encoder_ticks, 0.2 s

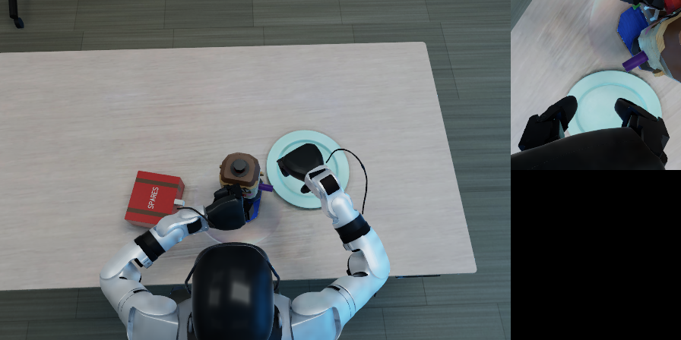R joints -46 -58 24 -6 -30 2 39, 321 -140 173, -10 -1 -99, 70 71 -8, 44, tips -10 57 131, -13 108 130, -47 40 57. L joints -43 41 -48 -8 100 -15 25, 294 10 122, 73 -13 -67, -19 -98 -2, 16, tips 2 73 121, 2 96 127, 45 46 56. Camera 28 -32 1064, 34 -1 -94, -1 -100 1
1521,1387,2323,1982,1705,2072,2497,44,-10,57,131,-13,108,130,-47,40,57,1560,2512,1504,1957,3183,1875,2330,16,2,73,121,2,96,127,45,46,56

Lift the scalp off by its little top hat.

1410,1417,2337,2034,1755,1989,2544,39,-10,57,131,-13,108,130,-47,40,57,1564,2515,1501,1953,3178,1887,2335,0,2,73,121,2,96,127,45,46,56
